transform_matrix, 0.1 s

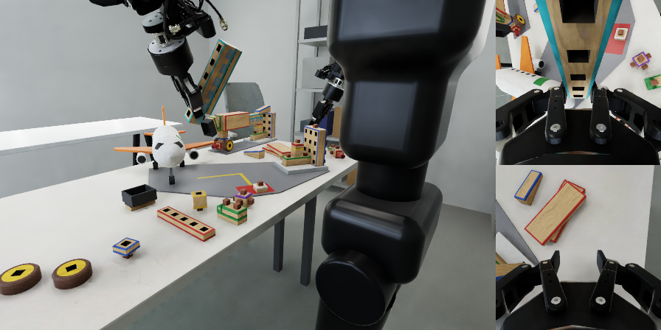R 375 -427 128, 43 15 -89, 16 -98 -8, 56. L 382 170 232, 23 -54 -81, -87 25 -42, 32. Camera -131 587 296, 62 -73 -29, -77 -64 0
right matrix: 0.891 0.160 0.426 0.375 0.107 -0.984 0.146 -0.427 0.442 -0.084 -0.893 0.128; gripper: 0.056
left matrix: -0.428 -0.873 0.234 0.382 -0.802 0.248 -0.543 0.170 0.416 -0.421 -0.806 0.232; gripper: 0.032

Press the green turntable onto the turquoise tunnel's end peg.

right matrix: 0.913 0.100 0.396 0.368 0.061 -0.992 0.110 -0.447 0.403 -0.076 -0.912 0.119; gripper: 0.058
left matrix: -0.448 -0.861 0.240 0.380 -0.769 0.235 -0.594 0.156 0.455 -0.451 -0.768 0.244; gripper: 0.000
